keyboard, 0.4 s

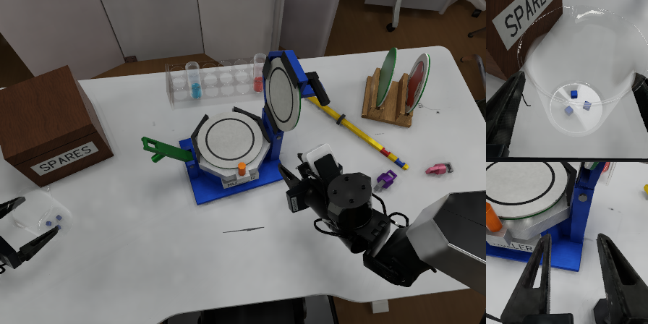R 92 597 297, -45 37 81, 87 -3 50, 37. L -390 652 213, 58 33 75, 79 -1 -61, 91. Camera 721, 0 89 45, 100 0 0

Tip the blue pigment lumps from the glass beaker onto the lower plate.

R> d84 f39 w47 k5 q10 l3 L> d7 f4 w8 x2
